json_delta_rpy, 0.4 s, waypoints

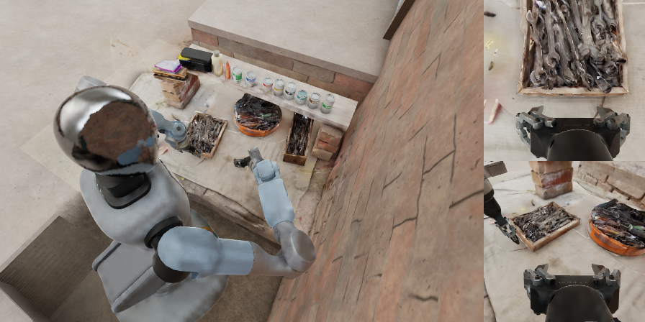R 470 141 143, 16 73 -67, 98 -17 5, 87. L 296 372 18, 16 11 -98, 55 -84 -1, 104. Camera 36 -417 1273, 31 41 -86, 79 -61 0

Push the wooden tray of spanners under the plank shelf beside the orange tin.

{"right": {"position": {"x": 0.2, "y": -0.2, "z": -0.1}, "grip": 0.83}, "left": {"position": {"x": 21.9, "y": 14.1, "z": -0.2}, "rotation": {"roll": 0.1, "pitch": -0.3, "yaw": 0.3}}}
